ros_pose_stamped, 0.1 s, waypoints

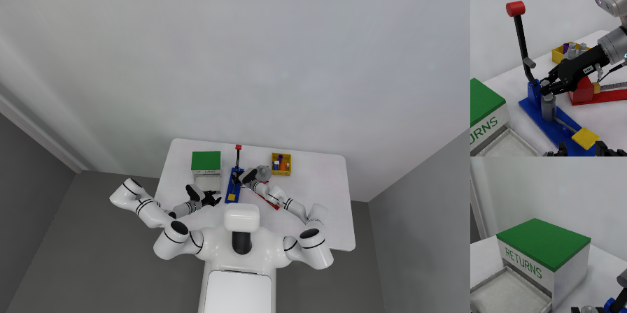R 453 54 113, 59 59 -55, 71 -70 0, 22. L 302 143 150, 56 -56 -62, -71 -71 0, 39. Camera -170 18 1379, 51 3 -86, 6 -100 0
right_pose: {position: {x: 0.4529, y: 0.0543, z: 0.1131}, orientation: {x: -0.812, y: -0.340, z: -0.438, w: 0.181}}
right_gripper: {position: 0.0216}
left_pose: {position: {x: 0.3023, y: 0.1429, z: 0.1502}, orientation: {x: 0.831, y: -0.343, z: 0.405, w: 0.169}}
left_gripper: {position: 0.0388}

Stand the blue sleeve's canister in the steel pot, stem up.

right_pose: {position: {x: 0.4499, y: 0.0516, z: 0.1012}, orientation: {x: -0.818, y: -0.341, z: -0.429, w: 0.176}}
right_gripper: {position: 0.0100}
left_pose: {position: {x: 0.3027, y: 0.1427, z: 0.1508}, orientation: {x: 0.831, y: -0.343, z: 0.405, w: 0.168}}
left_gripper: {position: 0.0398}
